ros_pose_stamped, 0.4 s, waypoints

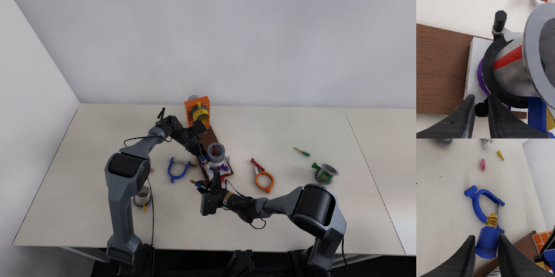R 240 80 91, 54 72 -43, 69 -8 72, 20. L 390 79 95, 3 -53 -85, -86 -45 25, 12. Camera -117 41 929, 57 2 -82, 3 -100 0
right_pose: {position: {x: 0.2404, y: 0.0798, z: 0.0908}, orientation: {x: -0.507, y: -0.678, z: -0.533, w: 0.002}}
right_gripper: {position: 0.0204}
left_pose: {position: {x: 0.3899, y: 0.0788, z: 0.0953}, orientation: {x: 0.837, y: -0.474, z: 0.147, w: 0.230}}
left_gripper: {position: 0.0117}

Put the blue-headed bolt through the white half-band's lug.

right_pose: {position: {x: 0.2669, y: 0.0307, z: 0.1060}, orientation: {x: -0.434, y: -0.717, z: -0.524, w: -0.151}}
right_gripper: {position: 0.0071}
left_pose: {position: {x: 0.3898, y: 0.0789, z: 0.0951}, orientation: {x: 0.837, y: -0.474, z: 0.147, w: 0.230}}
left_gripper: {position: 0.0000}
